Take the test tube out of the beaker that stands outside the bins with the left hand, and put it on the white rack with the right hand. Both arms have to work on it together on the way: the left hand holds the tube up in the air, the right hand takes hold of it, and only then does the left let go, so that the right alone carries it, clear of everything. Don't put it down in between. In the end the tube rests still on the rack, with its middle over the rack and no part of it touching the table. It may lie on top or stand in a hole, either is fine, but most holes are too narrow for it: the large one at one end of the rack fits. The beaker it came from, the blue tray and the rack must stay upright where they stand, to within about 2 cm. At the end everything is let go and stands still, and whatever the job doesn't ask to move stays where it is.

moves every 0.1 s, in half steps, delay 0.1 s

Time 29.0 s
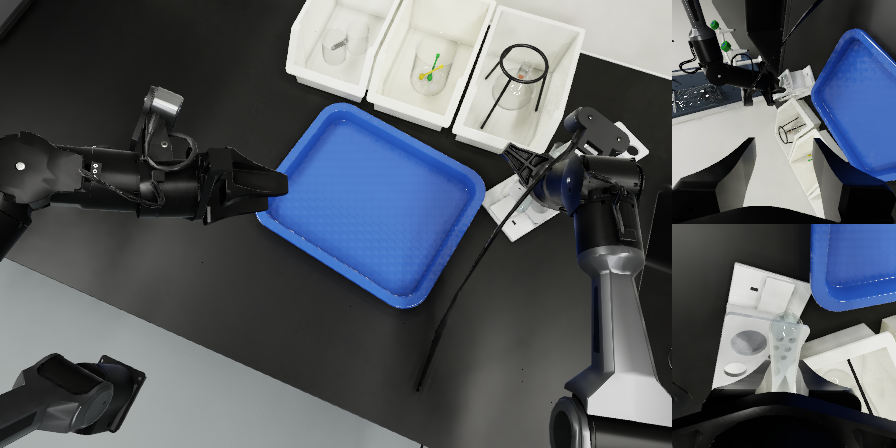C570 R578665331516589542426483565020 L480615304587545519453588504052

R574460518513530480490 L497520514495496504500
R571462515513528478490 L497518514497496503500
R570464513511530478490 L499518513497496503500
R562464510511522478490 L499518513497496503500
R557466508509518479490 L499518513497496503500
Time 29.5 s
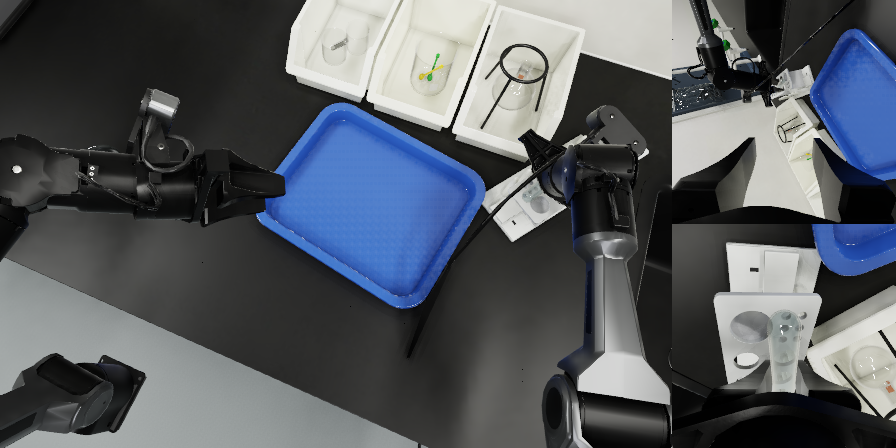C570 R584667334525588539440482578019 L479616304587546520453588503052

R552470505506514478490 L499516513497496503500
R552474505506514478490 L500514511
R548474502506510478490 L501510508
R546480503505506479490 L500508504
R546484503502506478490 L499504503
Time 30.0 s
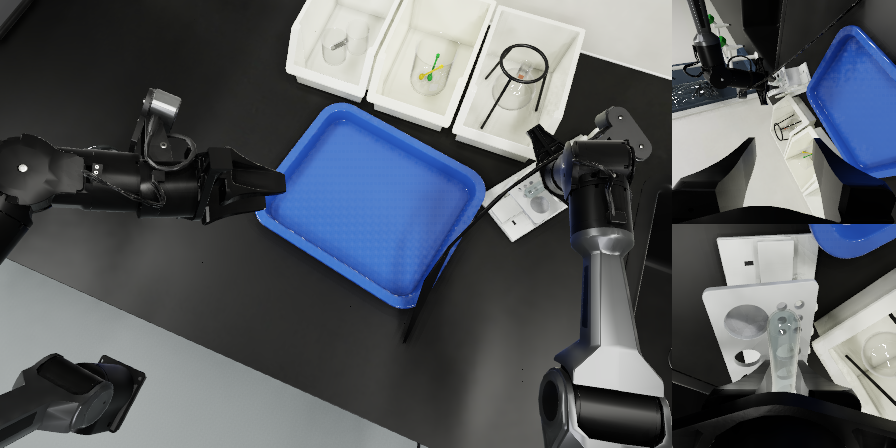C570 R586667334528588538447481582019 L479617306586547521452588502052

R545484504502504478490
R544484502502502478490
R543484500502500478490
R541484501502500478490
R541484501502500478490
R541484501502500478490
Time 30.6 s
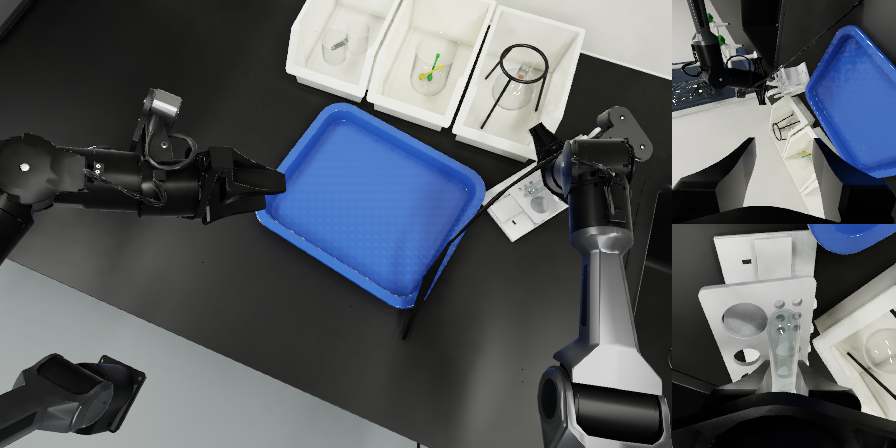C570 R587667334529588538449481584019 L479618306586547521452588501052

R539484502502500478490
R532486500502500482490
R526486500501500487490
R520486501503500490490
R515486500503500492490
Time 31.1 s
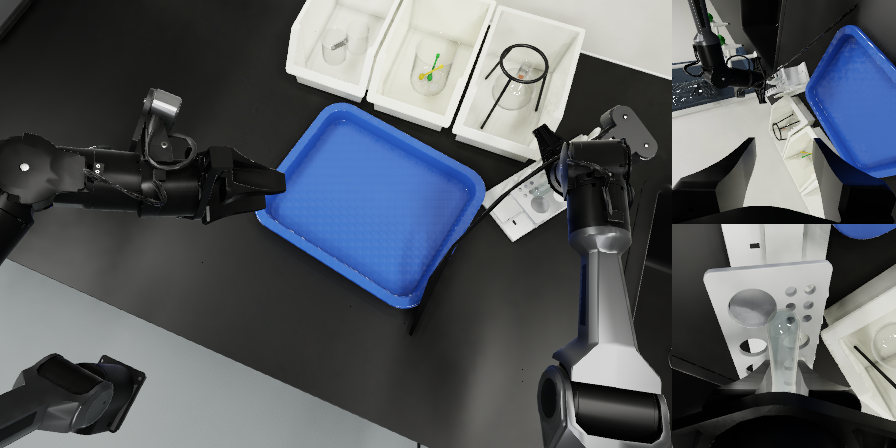C570 R590667334535586538447485583019 L479618306586547521452588501052

R511488500502500495490
R506488500
R504490500
R500490500
R498490501
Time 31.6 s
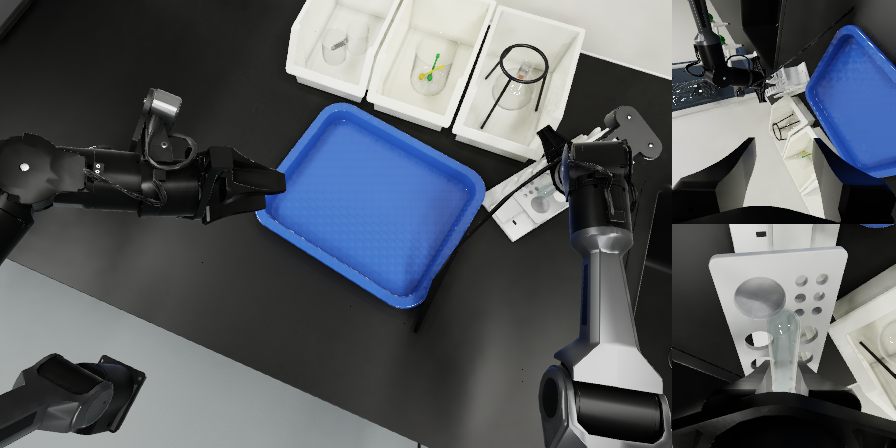C570 R592667334536585537447486584019 L479618306586547521452588501052

R496490501
R496490501
R496492501
R496492501
R496492501
R498492501
R498492501
R499492503
R499494503
R500496500
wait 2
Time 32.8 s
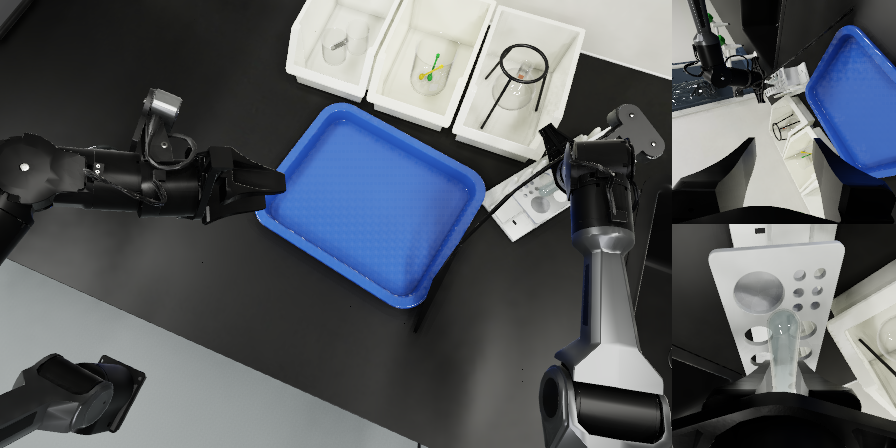C570 R592666334537585538447485584019 L479618306586547521452588501052

hold
hold
hold
R500504500500500500523
R500504500500500500523
R500502500500500500516
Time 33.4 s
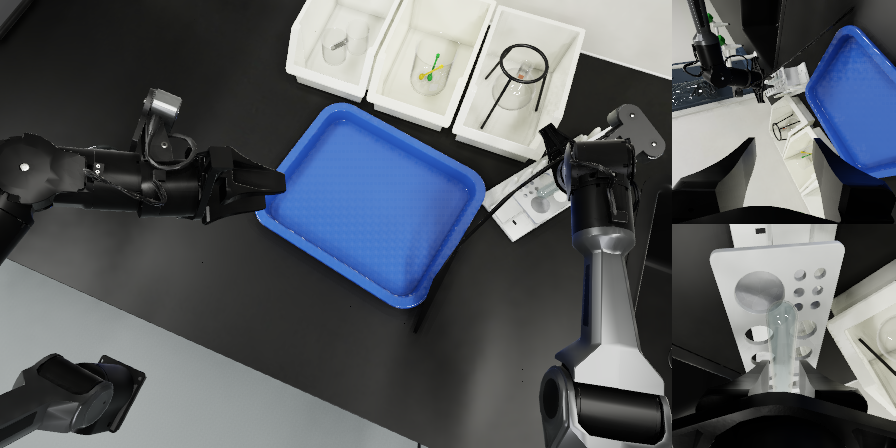C570 R592666334537585538447486584039 L479618306586547521452588501052

hold
hold
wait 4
R499454496513500495500
R497410488525500492500
R492384473539500489500
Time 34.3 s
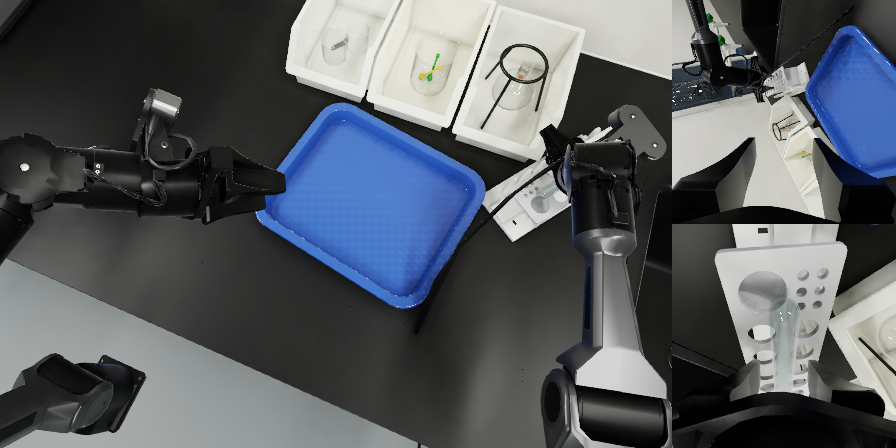C570 R592662333538583541446484583041 L479618306586547521452588501052

R487376462546500490500
R490420474534500493500
R495464493518498497500
R498498505506498498500
R499512509
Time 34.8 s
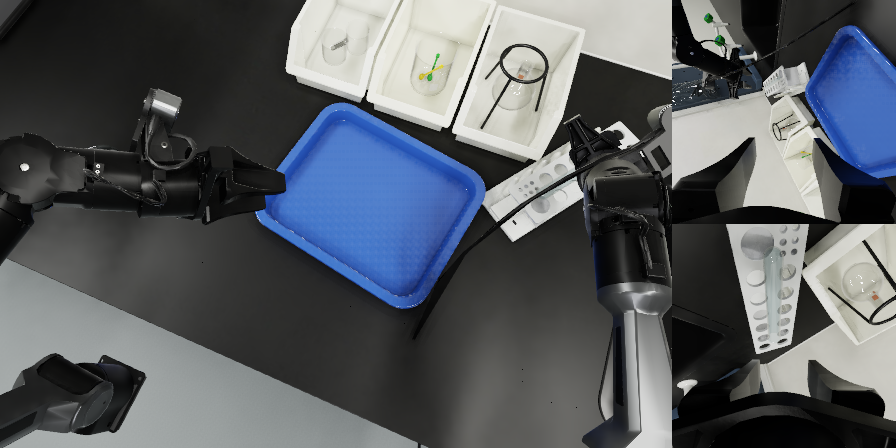C570 R591644328542571557446469578041 L479618306586547521452587501052

R499512509
R499508509
R498508507
R498508507
R500508504
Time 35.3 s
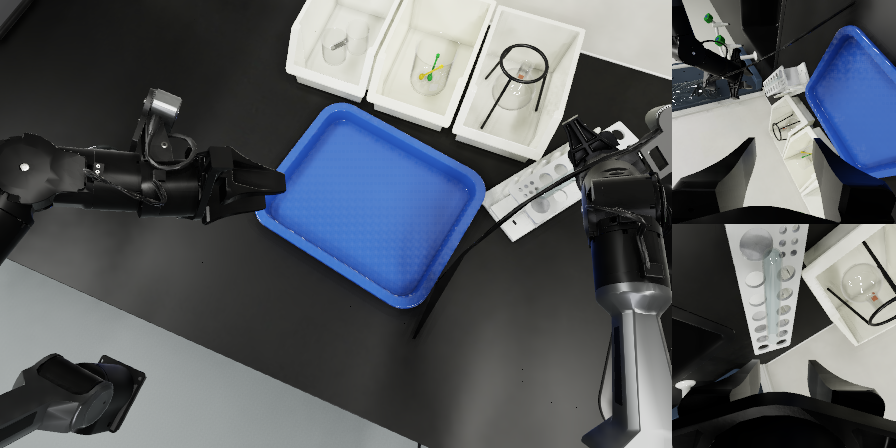C570 R591645328542570557445469578041 L479618306586547521452587501052

R499504503
R501500502
hold
hold
hold
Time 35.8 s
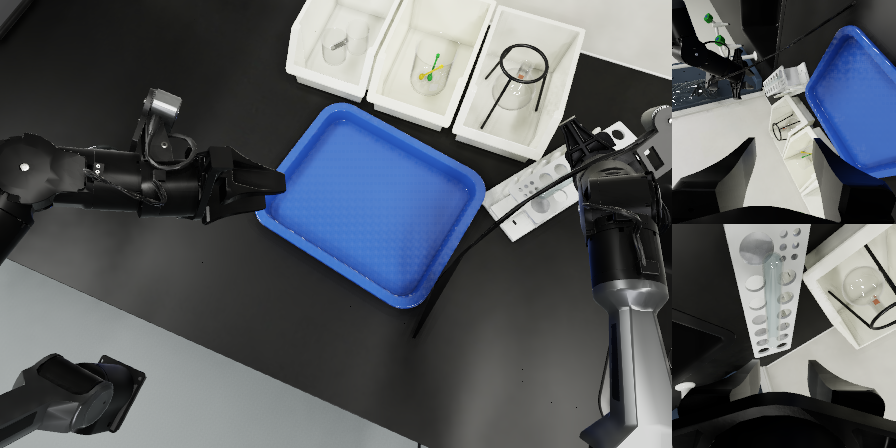C570 R591646329542571557445470578041 L479618306586547521452587501052

hold
hold
hold
hold
hold
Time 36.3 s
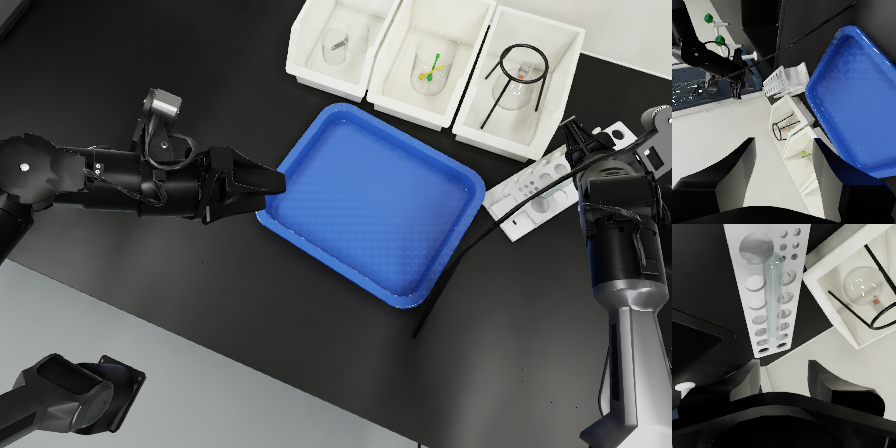C570 R591646329542571557445470578041 L479618306586547521452587501052

hold
hold
hold
hold
hold
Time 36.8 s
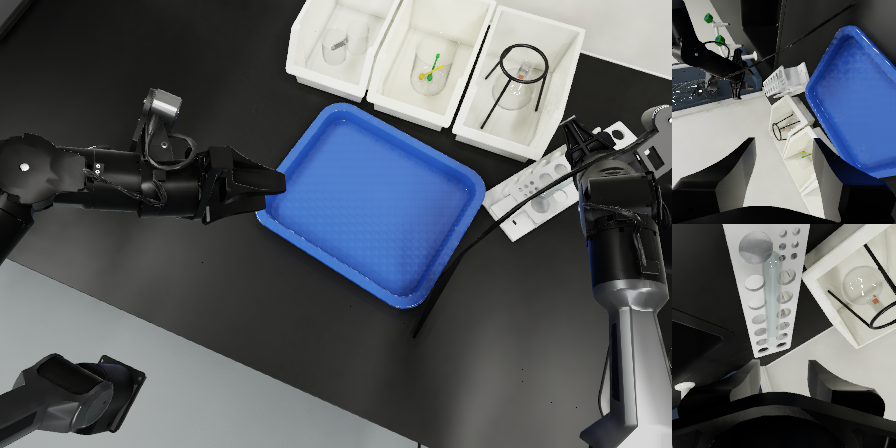C570 R591646329542571557445470578041 L479618306586547521452587501052

done
